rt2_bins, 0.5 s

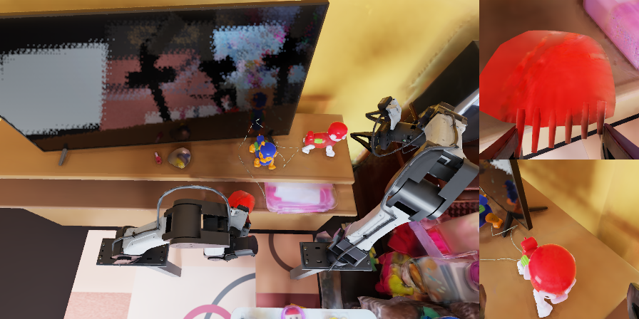R 360 -389 342, 54 69 -47, 78 -62 -2, 98. L 152 -13 48, 80 -24 -55, -31 -95 -3, 56. Camera -128 -8 1015, 47 0 -88, 2 -100 1

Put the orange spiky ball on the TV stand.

0 128 128 128 128 128 128 0 128 128 128 127 128 128 120
